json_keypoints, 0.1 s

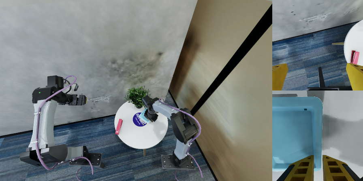R 281 -138 47, 1 1 -100, -60 -80 -2, 10. L 279 352 302, 46 -1 -89, 1 -100 2, 93. Camera -110 -50 884, 64 3 -77, 3 -100 -2
{"right": {"points": [279.6, -139.9, 166.8, 290.3, -126.3, 47.1, 272.5, -150.1, 46.5]}, "left": {"points": [223.0, 354.2, 408.6, 279.1, 295.9, 303.4, 278.5, 408.9, 301.2]}}

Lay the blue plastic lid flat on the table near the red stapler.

{"right": {"points": [276.2, -142.3, 188.3, 291.9, -127.7, 69.7, 278.8, -145.2, 67.8]}}
